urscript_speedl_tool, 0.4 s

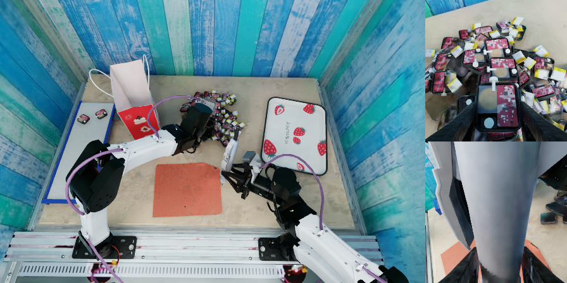R 58 671 259, -85 17 49, 52 29 80, 32. L -12 725 491, 27 60 76, 93 4 -36, 37. Camera 839, 1 88 47, 100 -2 0

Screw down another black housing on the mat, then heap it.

speedl(in_tool([0.002, -0.002, -0.008, 0.00, 0.00, 0.00]), a=5) # right
rq_move(255) # right
speedl(in_tool([-0.062, -0.003, 0.038, 0.02, -0.03, 0.02]), a=5) # left
rq_move(158) # left
